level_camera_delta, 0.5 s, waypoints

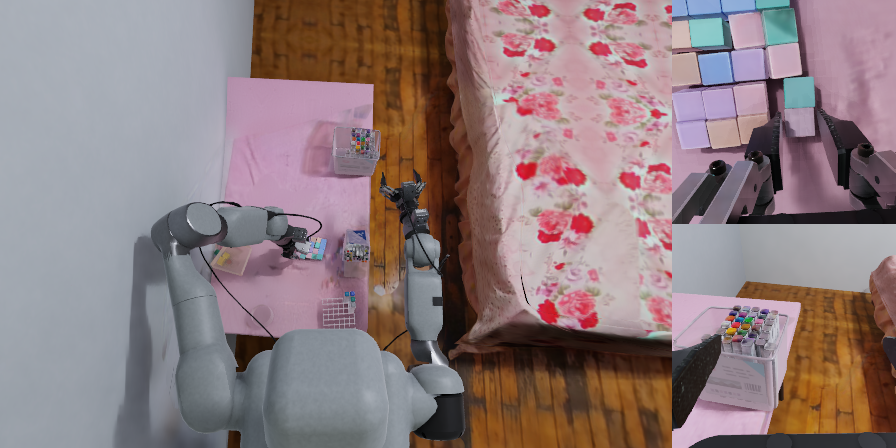R 219 1188 607, -12 25 96, 99 0 13, 100. L -115 1429 392, 16 99 -4, -25 0 -97, 23. Camera 1448, 1 94 34, 100 -2 0

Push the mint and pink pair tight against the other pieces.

L500471499500481502509
